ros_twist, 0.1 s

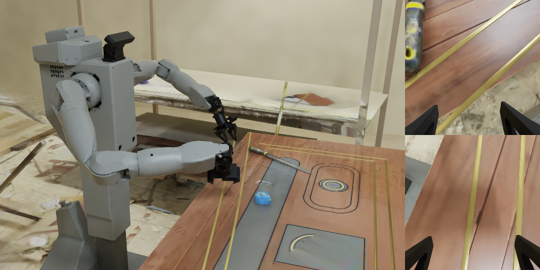R 649 -97 74, -19 54 -82, 94 35 0, 82. L 513 399 63, 57 -30 -77, -46 -89 0, 62. Base. Camera 1180 -1631 869, -35 87 -34, 93 38 0

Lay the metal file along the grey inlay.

right_twist: {linear: {x: 0.000, y: 0.000, z: 0.000}, angular: {x: 0.00, y: 0.00, z: 0.00}}
right_gripper: {position: 0.081}
left_twist: {linear: {x: 0.000, y: 0.000, z: 0.000}, angular: {x: 0.00, y: 0.00, z: 0.00}}
left_gripper: {position: 0.062}
cmd_vel: {linear: {x: 0.050, y: 0.005}, angular: {z: 0.00}}
